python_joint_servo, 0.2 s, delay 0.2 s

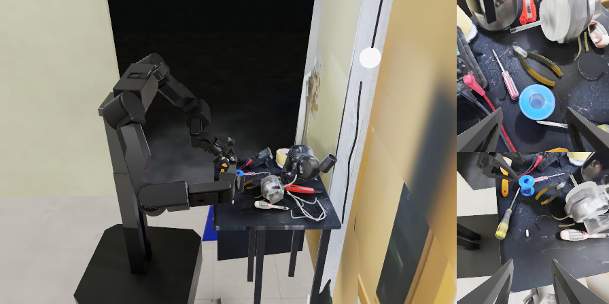R joints -38 45 34 -76 -64 73 55, 424 -223 177, 5 71 -71, 100 -7 0, 43. L joints 32 -23 -82 108 34 68 -41, 397 47 81, 74 -17 -65, -22 -98 0, 70. Camera 551 -1548 1251, -9 82 -56, 99 11 0
right.servo_j([-0.661, 0.787, 0.598, -1.326, -1.114, 1.280, 0.961])
right.gripper.move(0.043)
left.servo_j([0.555, -0.408, -1.434, 1.892, 0.595, 1.183, -0.717])
left.gripper.move(0.070)

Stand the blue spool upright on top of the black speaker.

right.gripper.move(0.044)
left.servo_j([0.534, -0.395, -1.412, 1.850, 0.609, 1.152, -0.670])
left.gripper.move(0.072)
